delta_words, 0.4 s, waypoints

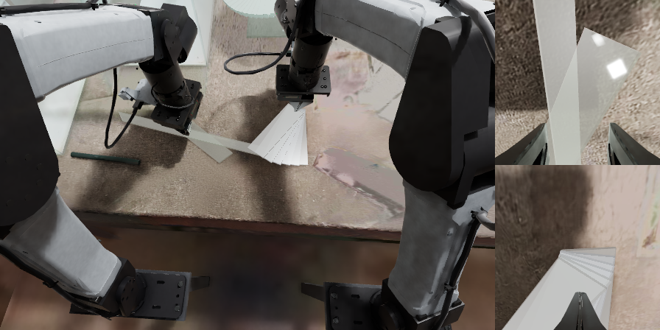R 96 478 344, 0 100 1, 100 0 -5, 0. L -145 487 306, 0 100 3, 29 -3 96, 40. Camera 525, -2 92 39, 100 3 0

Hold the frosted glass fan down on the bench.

R right 2 down 18 near 7 tipnear 1 L left 2 down 18 near 8 tipnear 2 close 1
